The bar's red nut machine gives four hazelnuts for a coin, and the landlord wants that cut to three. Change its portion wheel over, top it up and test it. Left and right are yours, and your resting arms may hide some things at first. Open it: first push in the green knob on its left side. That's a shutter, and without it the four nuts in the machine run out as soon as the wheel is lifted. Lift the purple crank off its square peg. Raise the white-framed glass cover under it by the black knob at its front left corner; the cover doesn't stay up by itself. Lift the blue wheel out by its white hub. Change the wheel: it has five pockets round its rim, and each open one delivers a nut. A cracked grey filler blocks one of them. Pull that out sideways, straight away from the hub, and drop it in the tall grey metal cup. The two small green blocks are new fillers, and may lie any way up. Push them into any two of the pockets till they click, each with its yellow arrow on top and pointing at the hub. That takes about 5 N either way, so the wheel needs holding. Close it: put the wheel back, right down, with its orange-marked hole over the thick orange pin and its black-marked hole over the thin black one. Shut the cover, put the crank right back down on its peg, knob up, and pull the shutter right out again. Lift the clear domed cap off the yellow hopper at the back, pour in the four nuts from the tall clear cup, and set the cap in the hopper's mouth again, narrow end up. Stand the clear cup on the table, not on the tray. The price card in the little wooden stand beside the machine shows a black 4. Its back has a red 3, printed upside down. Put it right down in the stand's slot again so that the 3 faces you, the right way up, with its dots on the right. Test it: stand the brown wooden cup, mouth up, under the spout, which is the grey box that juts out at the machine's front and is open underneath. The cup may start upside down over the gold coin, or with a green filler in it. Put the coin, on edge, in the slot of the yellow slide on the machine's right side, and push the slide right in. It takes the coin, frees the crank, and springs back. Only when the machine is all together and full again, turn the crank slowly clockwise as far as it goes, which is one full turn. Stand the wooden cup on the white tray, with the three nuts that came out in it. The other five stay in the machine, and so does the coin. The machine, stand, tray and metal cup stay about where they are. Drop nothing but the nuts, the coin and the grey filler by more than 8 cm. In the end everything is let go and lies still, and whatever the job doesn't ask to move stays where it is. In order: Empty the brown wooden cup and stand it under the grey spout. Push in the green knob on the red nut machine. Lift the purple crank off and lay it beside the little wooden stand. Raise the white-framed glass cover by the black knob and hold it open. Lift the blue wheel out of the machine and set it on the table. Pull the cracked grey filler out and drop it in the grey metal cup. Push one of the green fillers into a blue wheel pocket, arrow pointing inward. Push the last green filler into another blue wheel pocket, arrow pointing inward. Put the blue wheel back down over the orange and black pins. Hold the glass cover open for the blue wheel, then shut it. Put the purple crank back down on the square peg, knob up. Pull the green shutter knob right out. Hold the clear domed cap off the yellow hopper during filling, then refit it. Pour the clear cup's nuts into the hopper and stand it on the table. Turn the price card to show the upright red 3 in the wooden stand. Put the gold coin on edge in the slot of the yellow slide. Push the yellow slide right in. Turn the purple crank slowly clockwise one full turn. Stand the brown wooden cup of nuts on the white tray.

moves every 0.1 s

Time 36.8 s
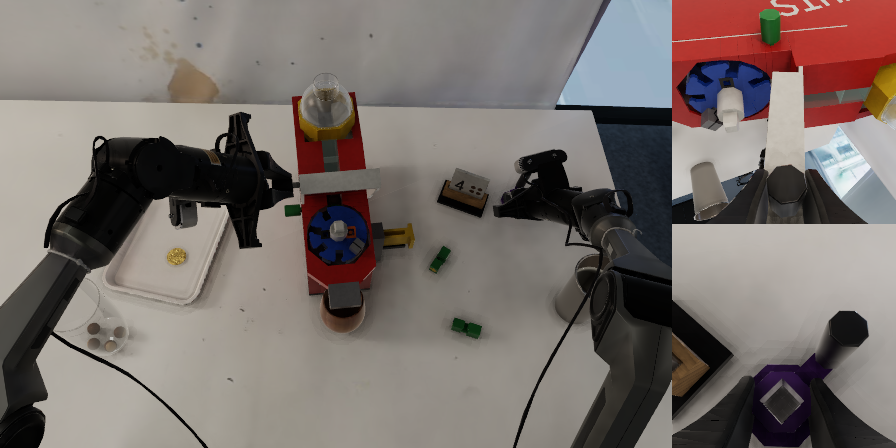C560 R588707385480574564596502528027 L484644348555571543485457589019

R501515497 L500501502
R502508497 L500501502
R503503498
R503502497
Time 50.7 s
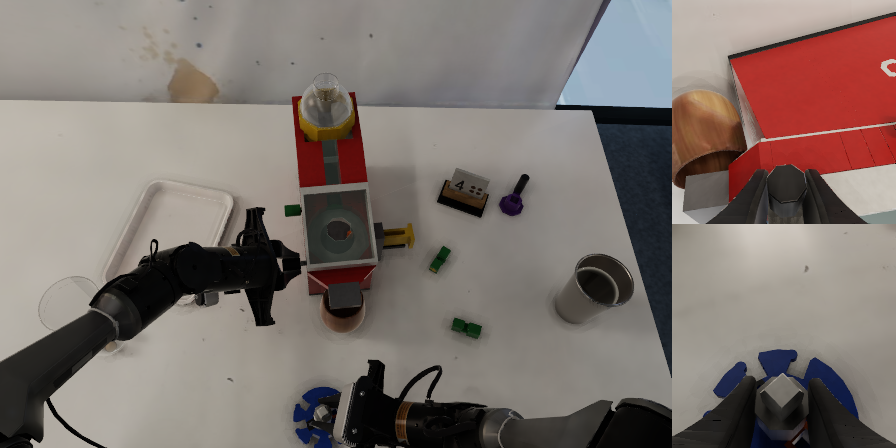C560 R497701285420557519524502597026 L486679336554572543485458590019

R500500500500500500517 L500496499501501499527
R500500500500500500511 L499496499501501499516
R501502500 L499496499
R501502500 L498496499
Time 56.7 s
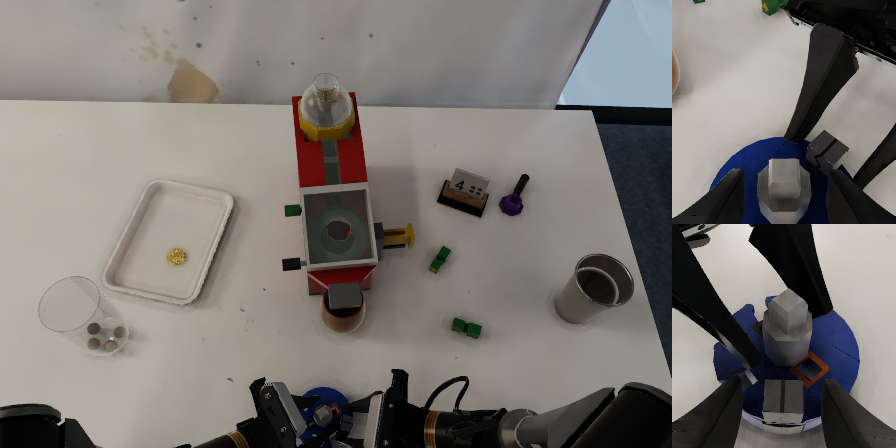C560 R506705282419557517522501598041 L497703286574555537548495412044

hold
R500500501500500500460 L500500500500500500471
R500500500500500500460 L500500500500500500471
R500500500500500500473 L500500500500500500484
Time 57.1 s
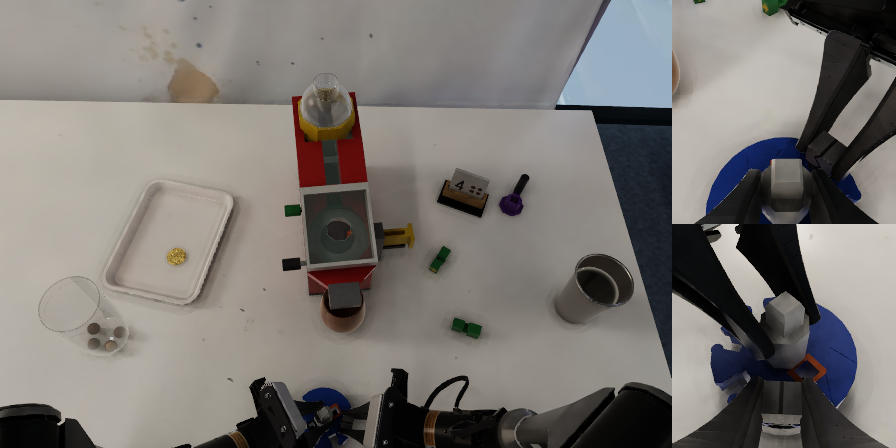C560 R506705282419556517522501598018 L497702286574555538548495413026

R500500500500500500482 L500500500500500500491
R500500500500500500482 L500500500500500500491
R500500500500500500482 L500500500500500500491
R506500499
R512500498
R517500496
R521501494
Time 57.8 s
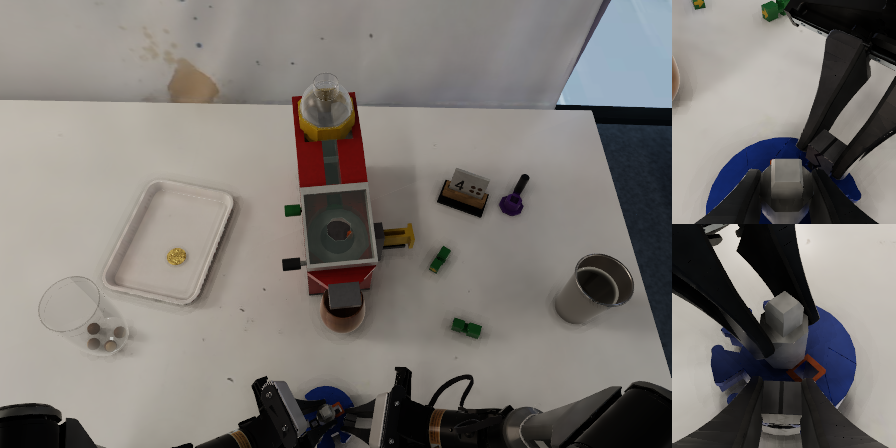C560 R507704283418555518521501598018 L498702287575554538548494413026

R523500493 L497502499
R525500492499500497490 L496504498
R525488492499500497490 L497503499
R523476492 L500499500
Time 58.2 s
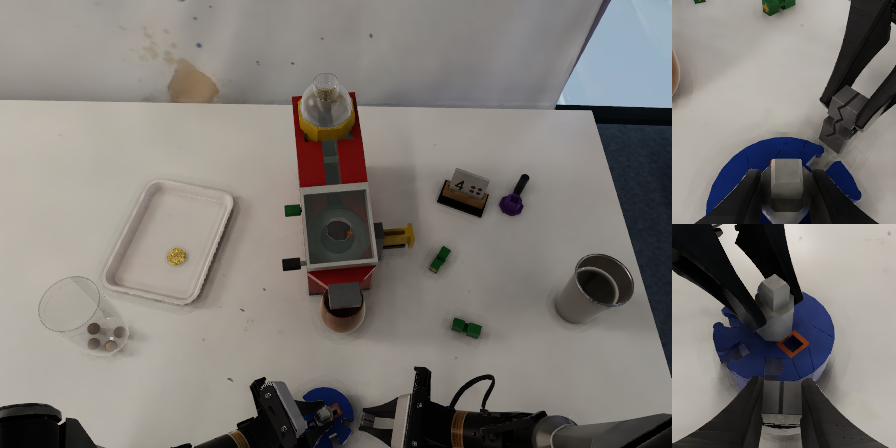C560 R514701282418554519522499598018 L497702287574555538548494413026

R524480499497505496490
R524488510497509493490
R527495531497519492490
R530499546498525491490
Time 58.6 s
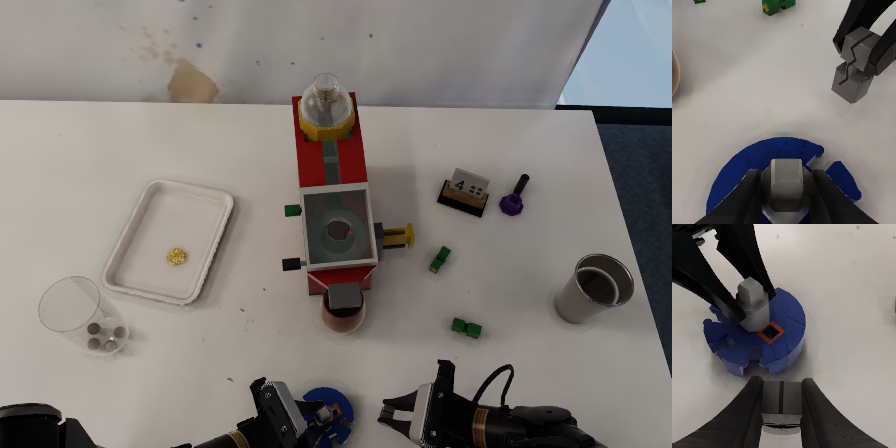C560 R521694286423558526533501595018 L497702287574555538548494413026

R538500557498533491490
R544498564499537491490
R551492565499541492490
R556486565500543494490
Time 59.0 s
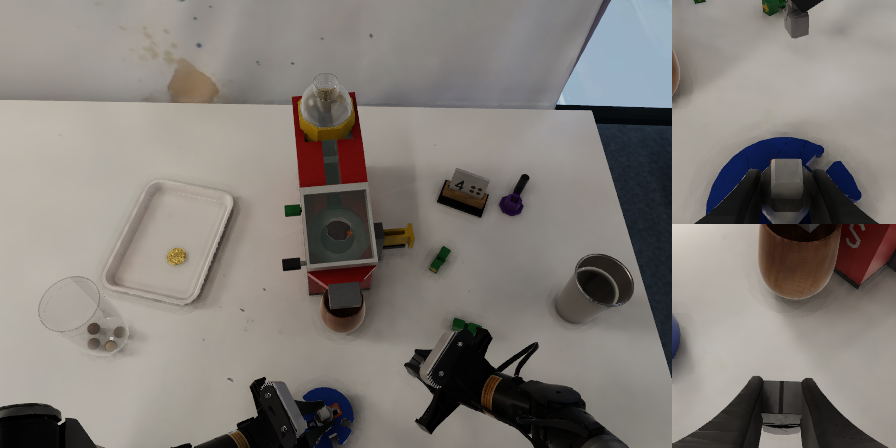C560 R532694302440565547561498579018 L497702287574555537548494413026

R560480562502544496490
R563476558504543497490
R566470552505543499490
R568467547506544501490
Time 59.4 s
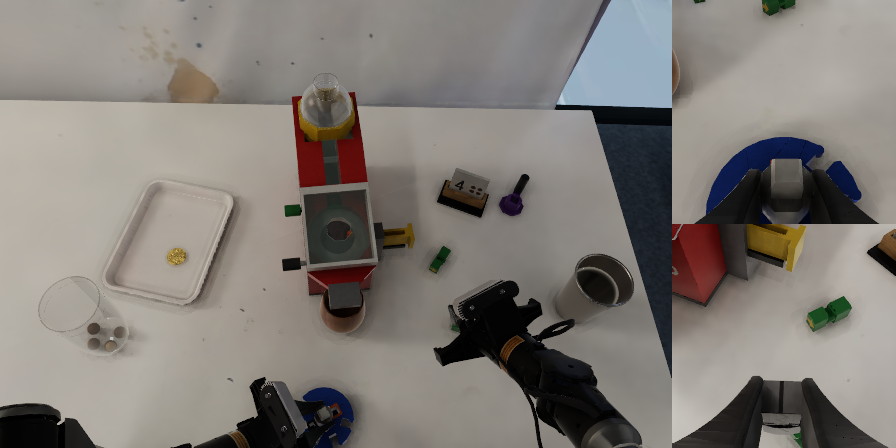C560 R551686322473564572592495539018 L497702286574555537548494413026

R570465539507544502490
R572464533508542501490
R574466525508543502490
R575468520508544504490
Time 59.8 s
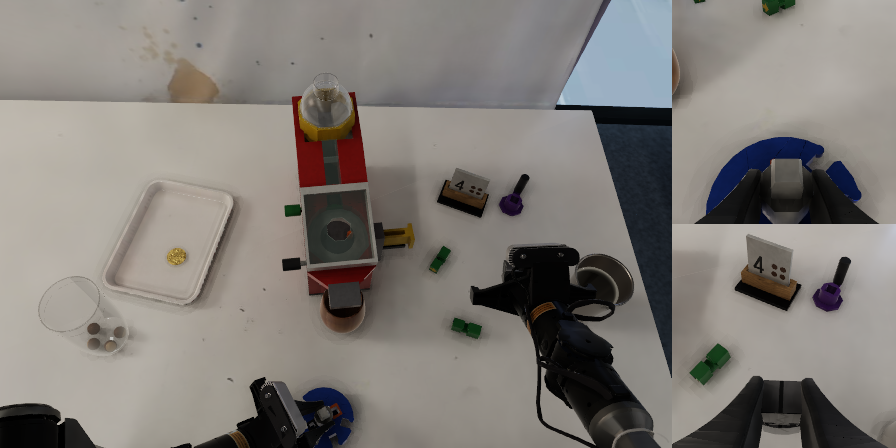C560 R571675333506557582600496495018 L497702286574555537548494413026

R575476511507544504490
R576482505505543502490
R570491497503539501490
R564497492501535500490
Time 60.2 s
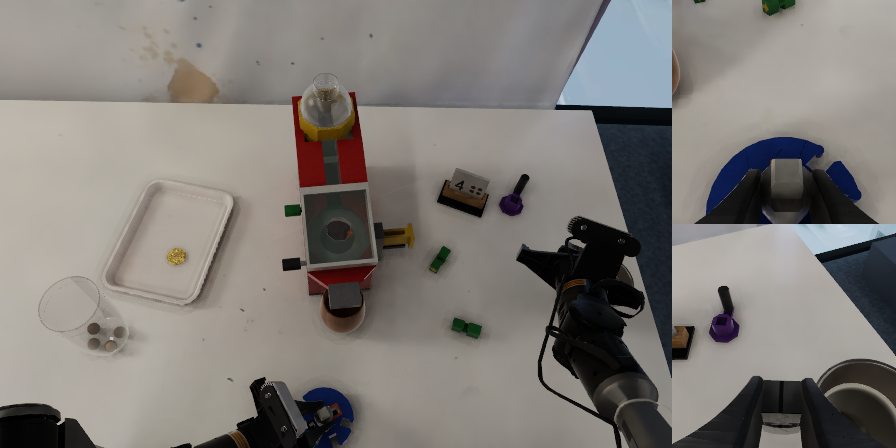C560 R590670336535554576590501457018 L497702286574555537548494413026

R550502489500528500490
R539504489500523499490
R528503490500517499490
R523502491500514499490
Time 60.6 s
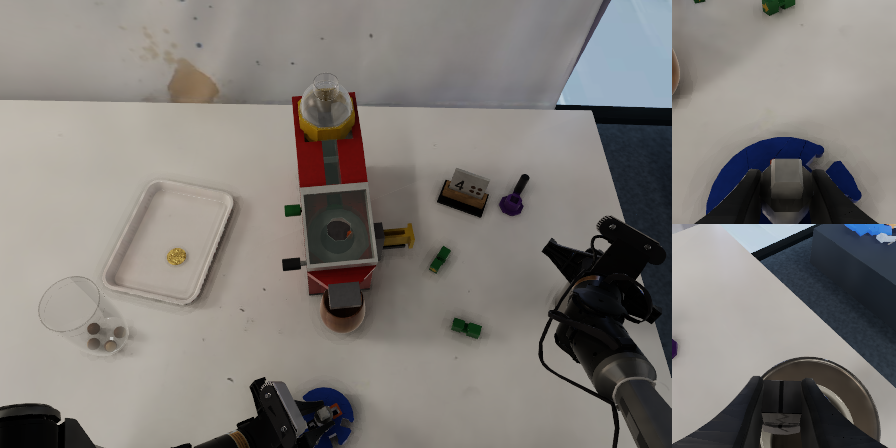C560 R601673334553556564576501436018 L497702286574555537548494413026

R517498493500509498490
R513497495500506498490
R510496496500504498490
R509496496500504498490
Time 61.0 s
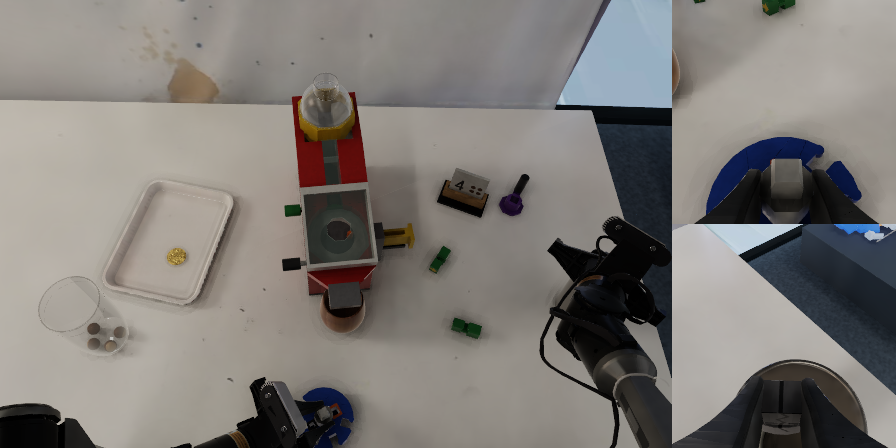C560 R603673333555556562574501433018 L497702286574555537548494413026

R508497497500504498490
R507497497500504498490
R506497497500503498490
R504498498
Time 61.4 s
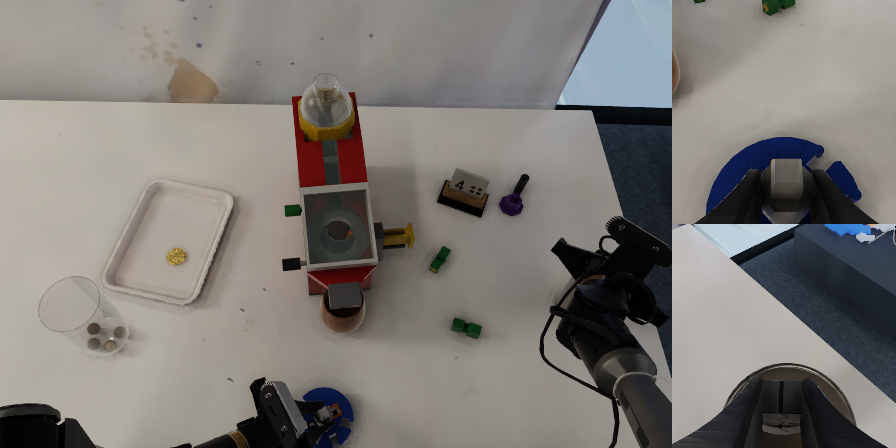C560 R605673333557555560573500431018 L497702286574555537548494413026

R502499499
hold
hold
hold
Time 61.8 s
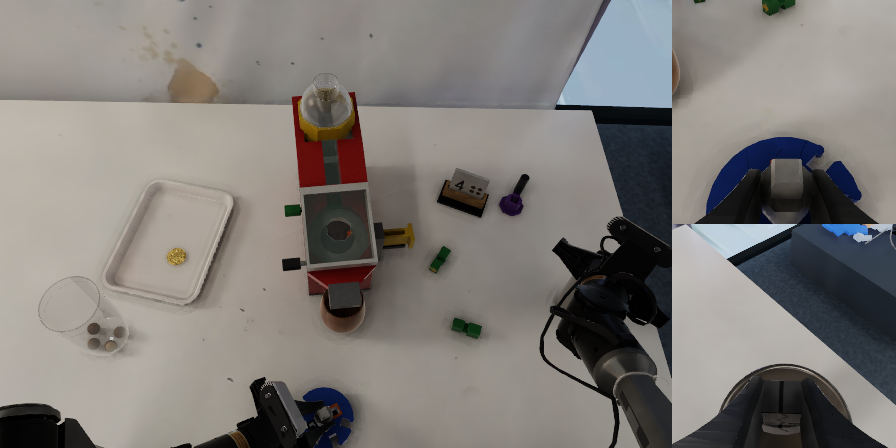C560 R605672332558555560572500430018 L497702286574555537548494413026

R500499500500500500532
R500499500500500500532
R500499500500499500525
R500500500500500500506
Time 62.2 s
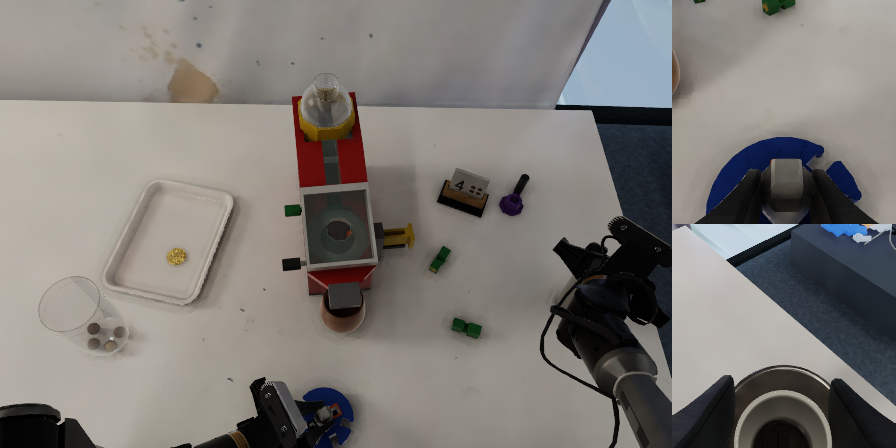C560 R605672332558555560572500430048 L497702286574555537548494413026

hold
hold
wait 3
R491501501501497503495
R483502502501494505495
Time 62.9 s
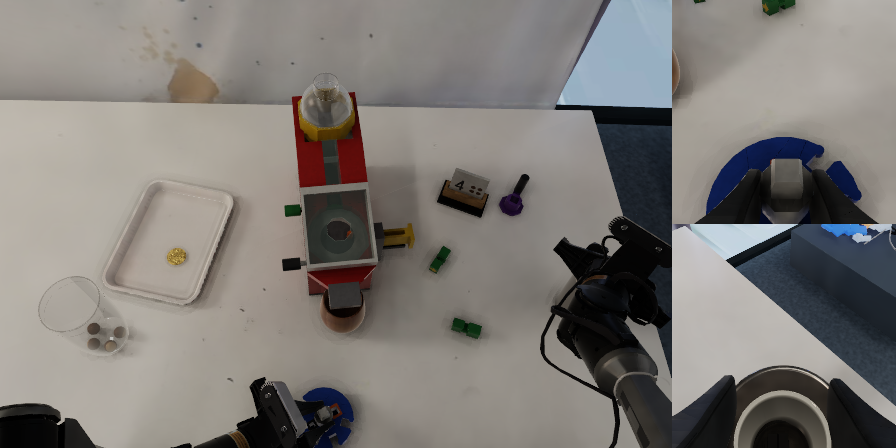C560 R605672332558555560572501431046 L497702286574555537548494413026

R468505502501489511500
R454509501500484515500
R441517498500479520500
R433524497500476523500
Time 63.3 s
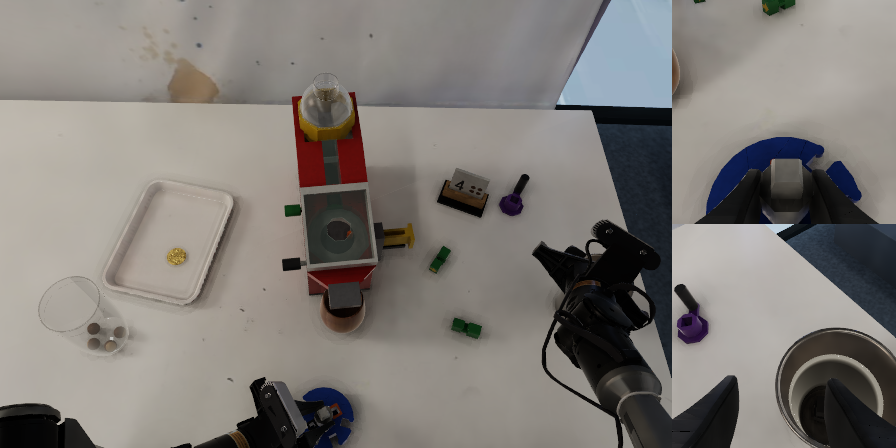C560 R595673333543561567579511440044 L497702286574555537548494413026

R431532496501476523500
R433536496502477522500
R442537497502480519500
R461526499503487510500
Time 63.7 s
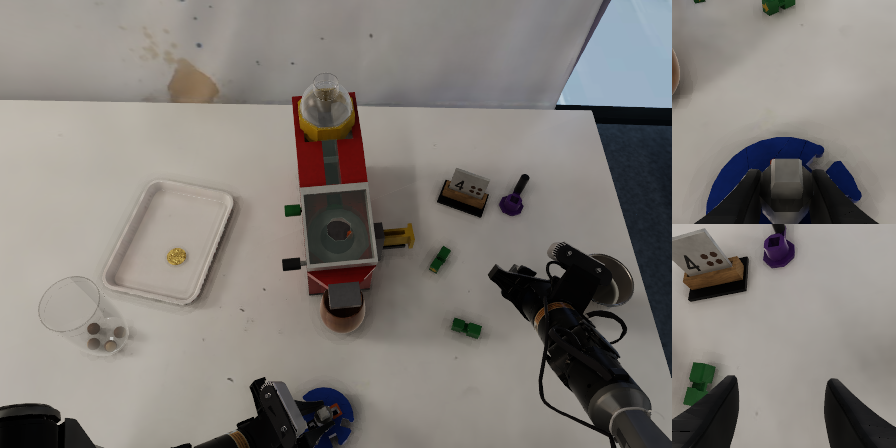C560 R574685331507567574587532462044 L497702286574555537548494413026

R467523501503490508500
R476519501504495504500
R474524504506497498500
R474527508507498493500
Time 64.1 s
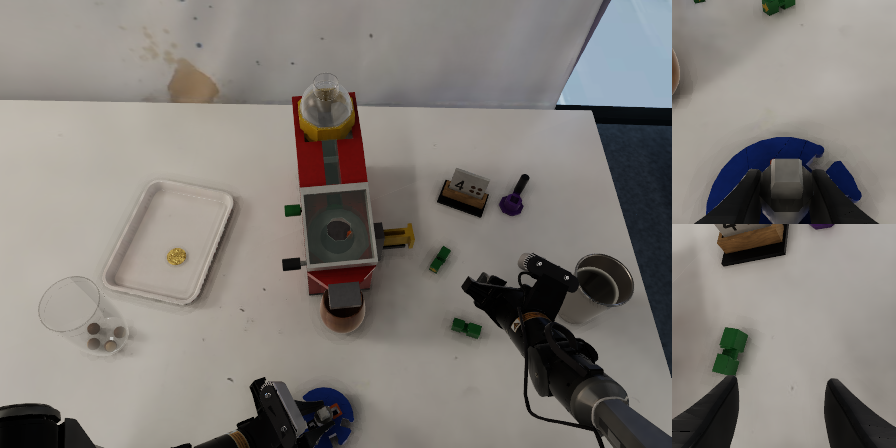C560 R565691332498565576588538470044 L497702286574555537548494413026

R471526513508499484500
R470523516509501477500
R471516516510505473500
R473509517510508473500
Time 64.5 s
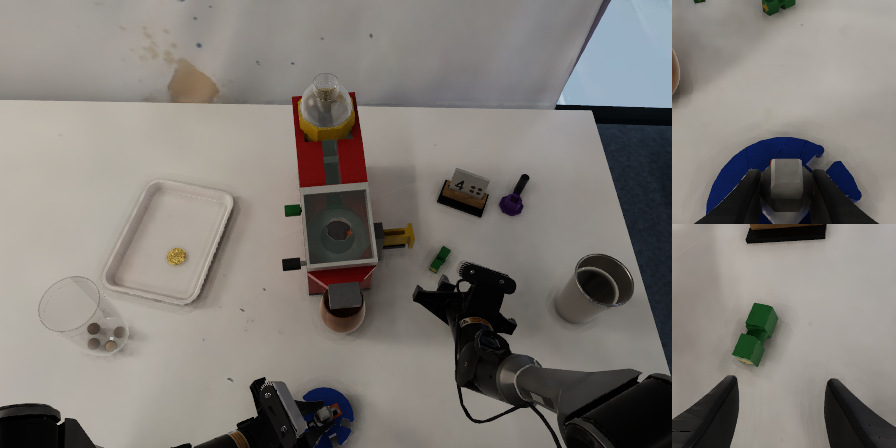C560 R551701337509559580595519475044 L497702286574555537548494413026

R478505513510511477500
R483504507508512481500
R492504503506511486500
R497502501504509490500
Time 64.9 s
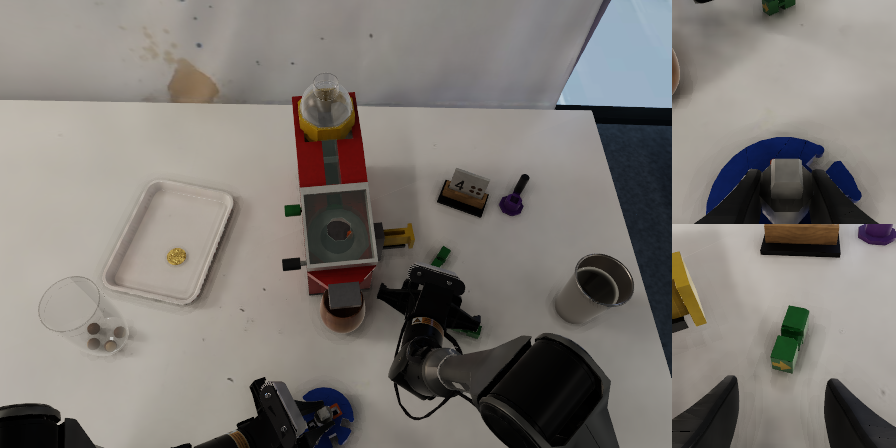C560 R542704340527550582595503467044 L497702286574555537548494413026

R501500500503506493500
R504498499502504496500
R505498499502502497500
R505497499502501498500
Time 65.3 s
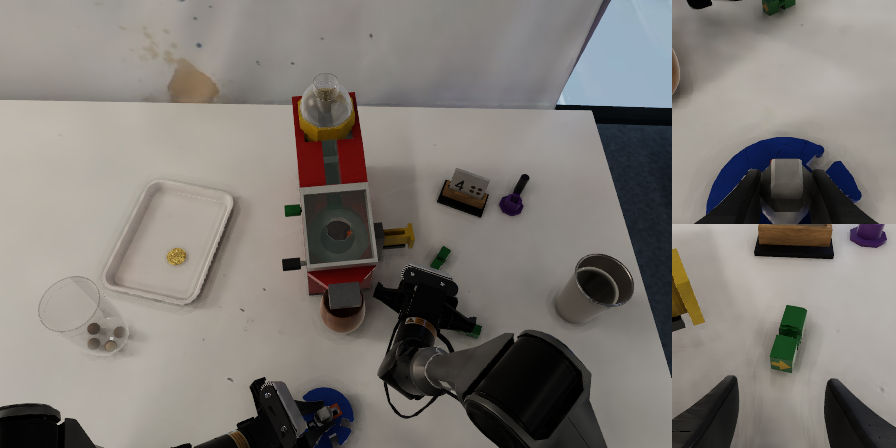C560 R542705340531549582593501464044 L497702286574555537548494413026

R505497500502501498500
R505497500501501497500
R504498499
R503500499
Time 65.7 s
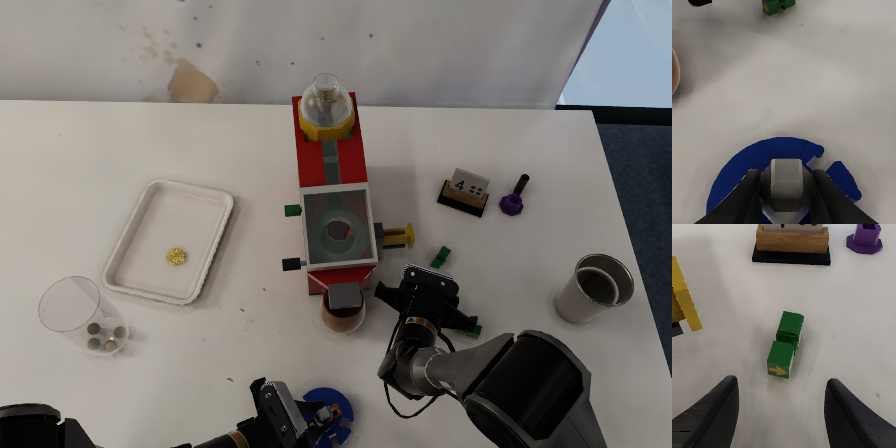C560 R543704340532547582593500464044 L497702286574555537548494413026

R503501499
R502501499
R502501499
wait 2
R503506506
R504511514
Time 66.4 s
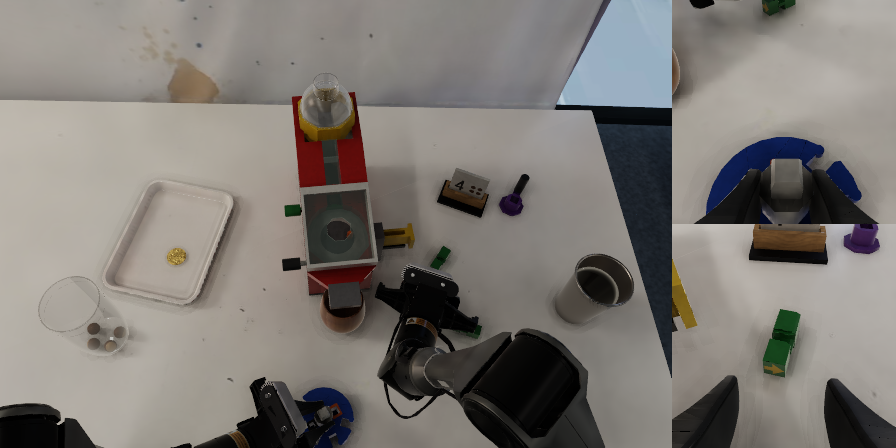C560 R544705340533547582593498464044 L497702286574555537548494413026

R504515522499501501500
R502516529
R501514528500499503500
R500512524500498503500
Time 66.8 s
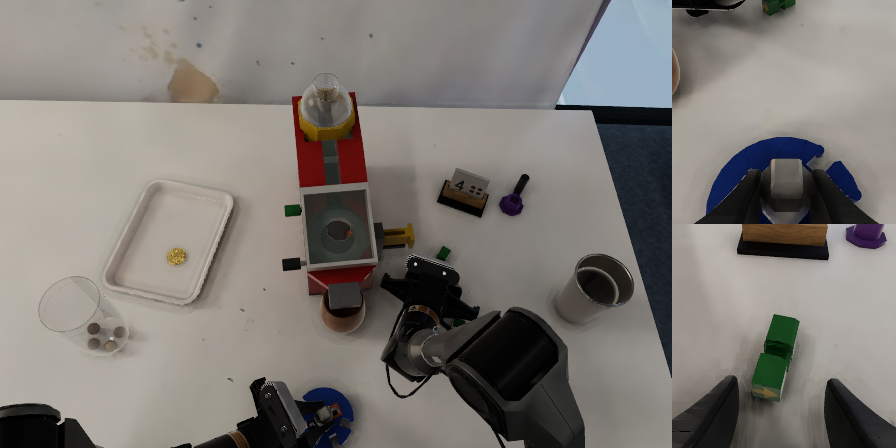C560 R547711347535548581592496462044 L497702286574555537548494413026

R498507516500498503500
R496503510501499503500
R495500506
R494499505
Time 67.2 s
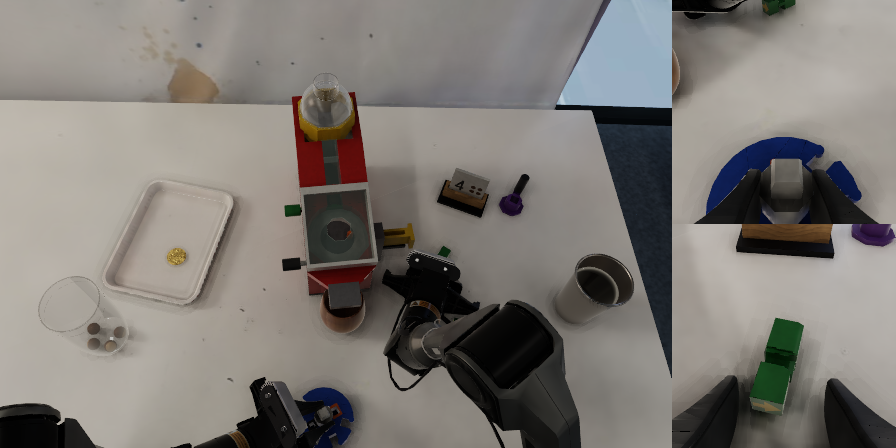C560 R547712349535548581593496462044 L497702286574555537548494413026

R494499505
R495499505
R496499504
R497500502
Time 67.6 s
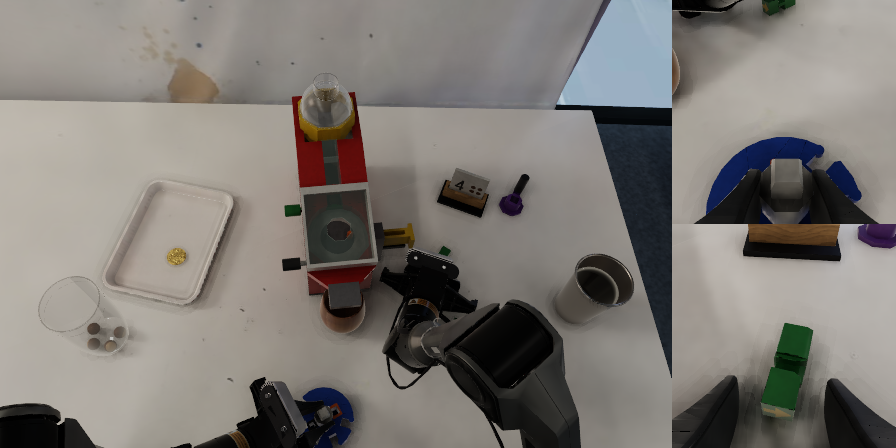C560 R546712350533548581593498463044 L497702286574555537548494413026

hold
hold
hold
hold
R500500500500500500460
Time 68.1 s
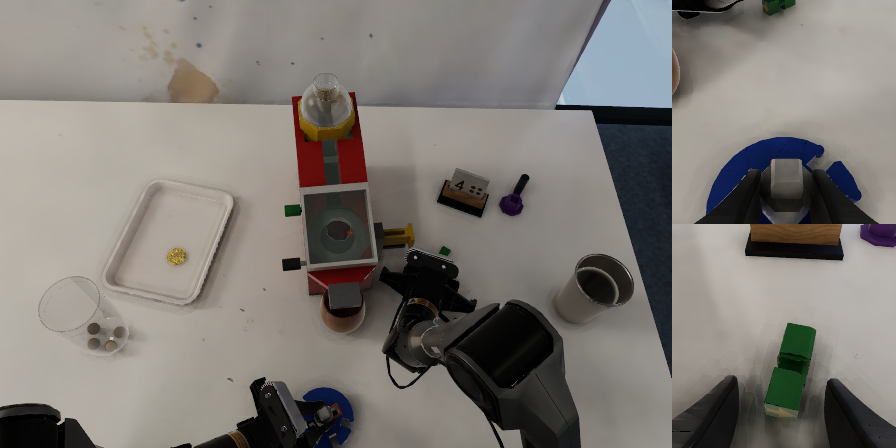C560 R546712350533548581593499463044 L497702286574555537548494413026

R500500500500500500460
R500500500500500500470
R500500500500500500485
R501500500500500500485
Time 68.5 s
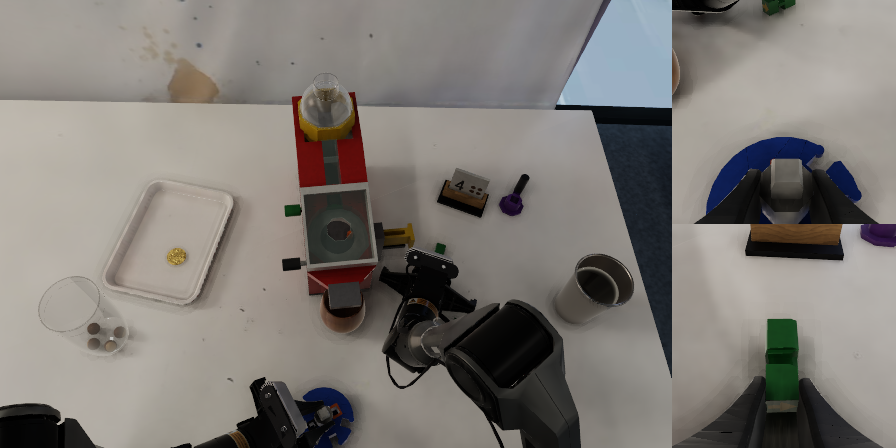C560 R546712350533548581593499463015 L497702286574555537548494413026

R500500500500500500485
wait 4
R500488500
R500475499499499499490
R502476493497495497490
R504482487495491494490
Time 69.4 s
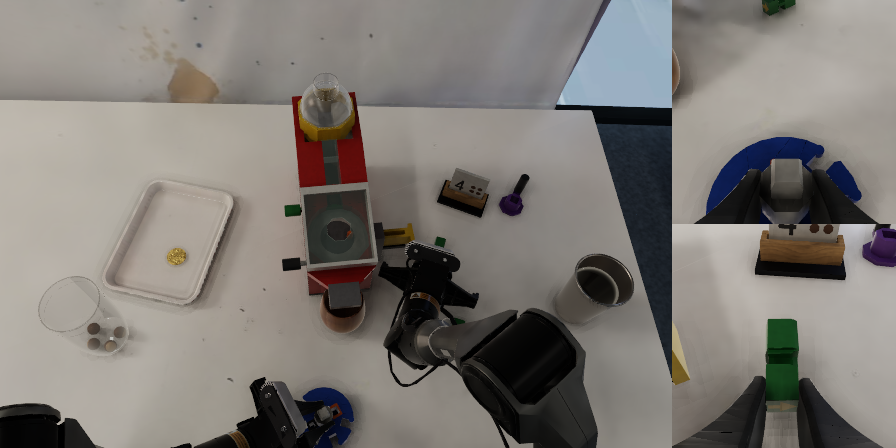C560 R545706350530549582594498466015 L497702286574555537548494413026

R506496476490482490490
R504503469486475487490
R500505466485469486490
R497505467485466486490
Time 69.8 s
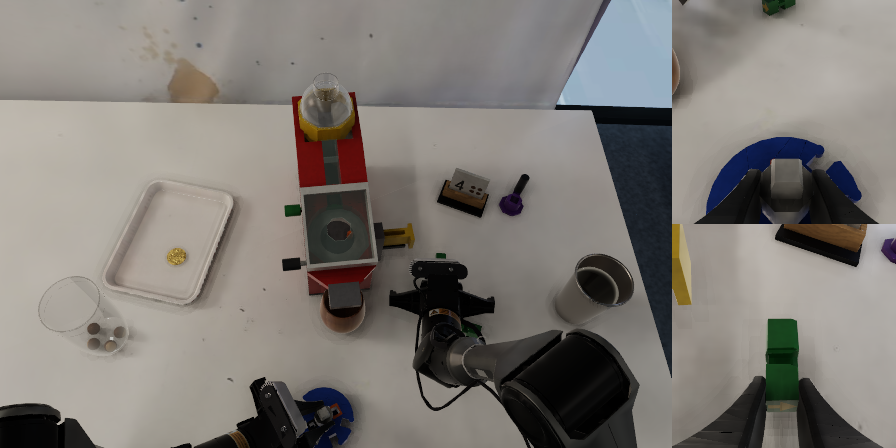C560 R547706341515558580598484493015 L497702286574555537548494413026

R493504470486464487490
R489502472486463488490
R486499476487463487490
R485498478488463486490
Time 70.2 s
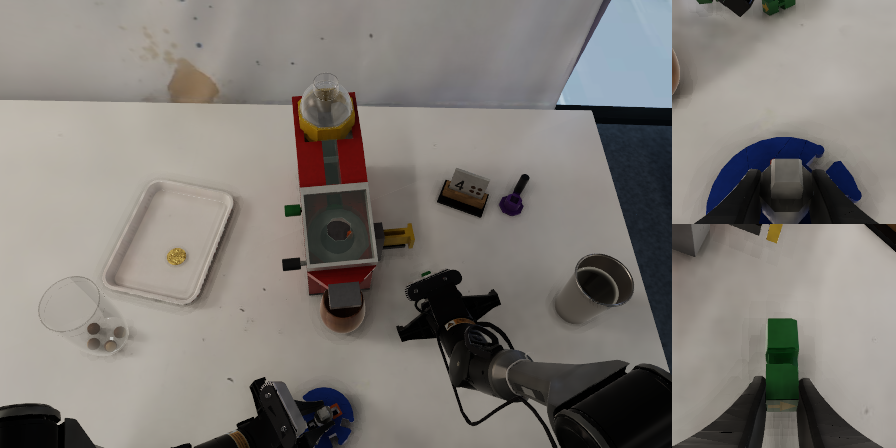C560 R545706334494568573592476530015 L497702286574555537548494413026

R486497480490463484490
R487496481490464483490
R489493484491465481490
R492492485492466479490
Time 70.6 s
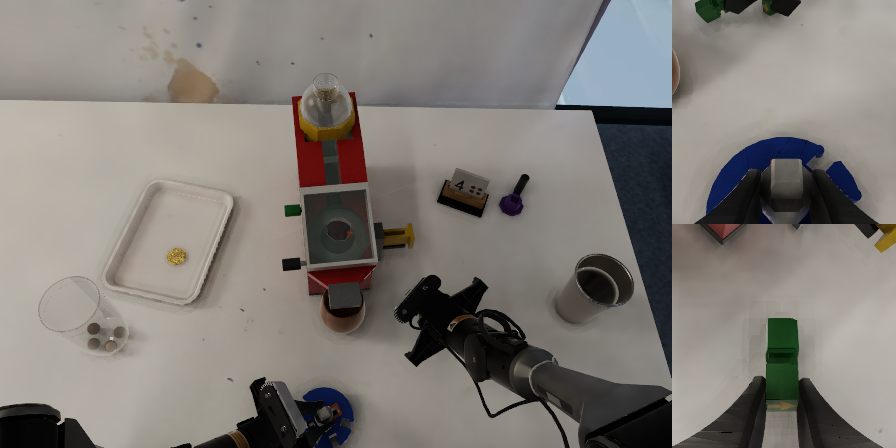C560 R540705327480580556563467570015 L497702286574555537548494413026

R496493485493467477490
R499494485493468476490
R502494485493470474490
R502493484494470473490
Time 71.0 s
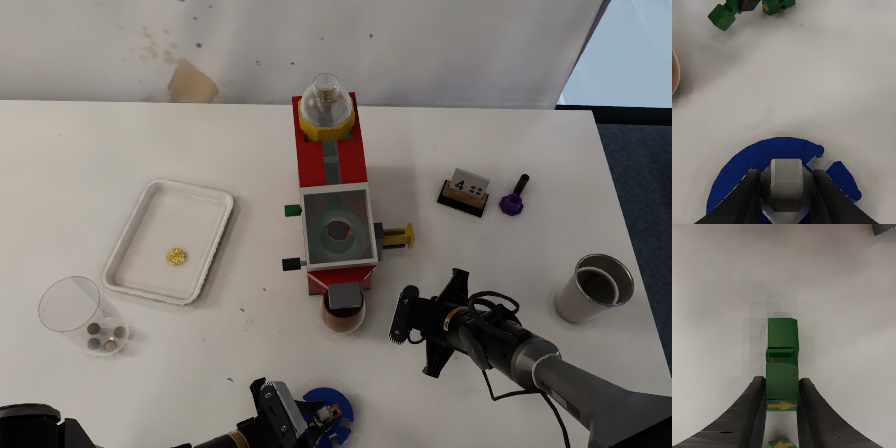C560 R541703323485590541525463589015 L497702286574555537548494413026

R503493484494471472490
R505492485495471471490
R505491486495472470490
R505491487495473470490
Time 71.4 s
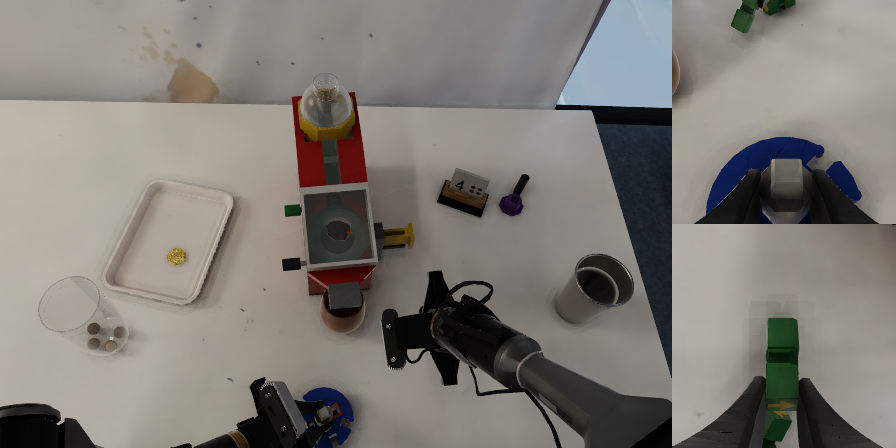C560 R541700319502594533484468593015 L497702286574555537548494413026

R503491487496473469490
R502492487496474469490
R500492487497474468490
R500492488498475468490
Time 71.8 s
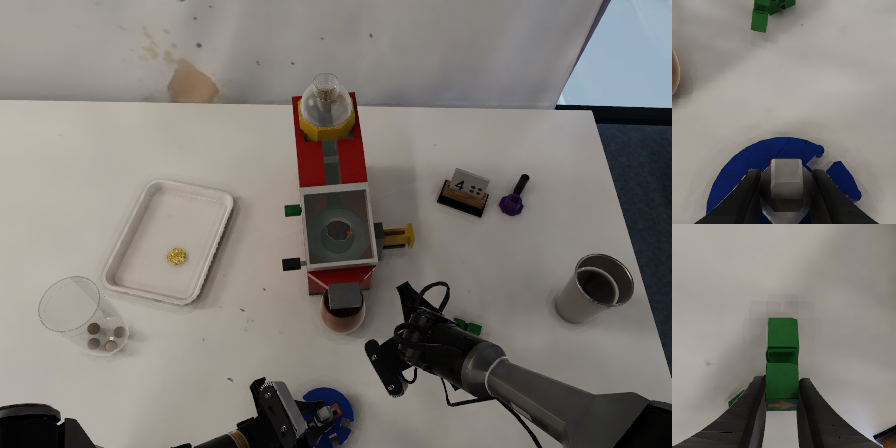C560 R540698315523592533449483584015 L497702286574555537548494413026

R499495489499478472490
R498497491500482476490
R499505494500489485490
R500510497500494491490
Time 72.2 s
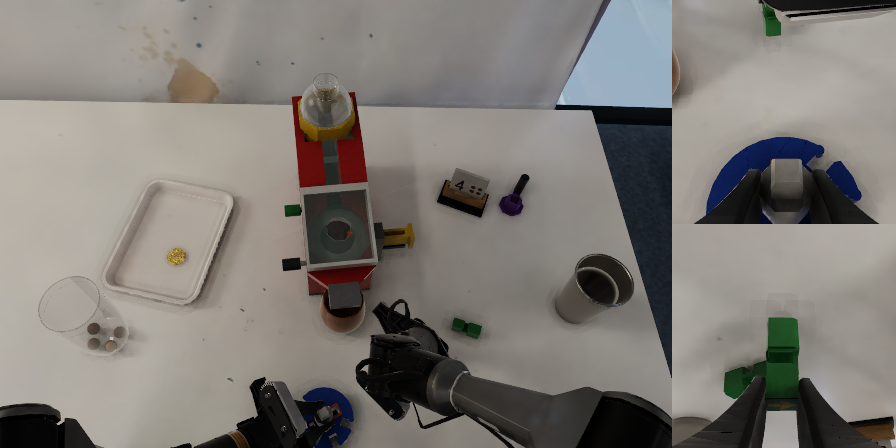C560 R538698313537585538431498572015 L497702286574555537548494413026

R501515499500497496490
R502519498
R502515497
R501509497
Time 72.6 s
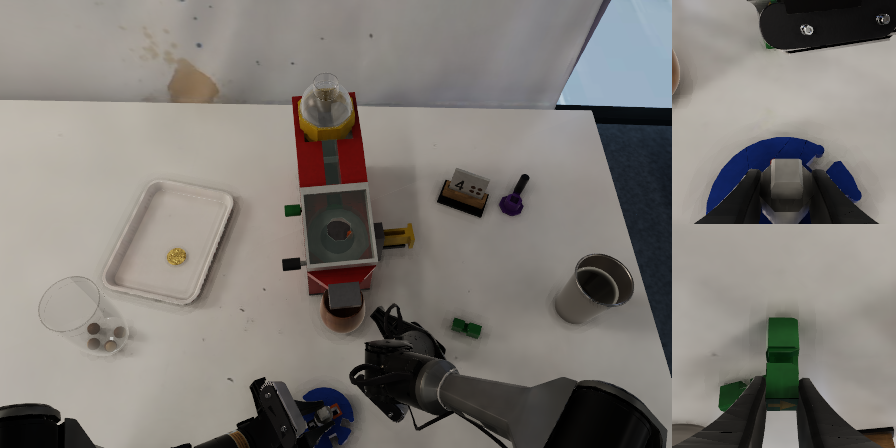C560 R538702313538584539430499572015 L497702286574555537548494413026

R501504497
R502503497
R502503497
R501503497
R501503497
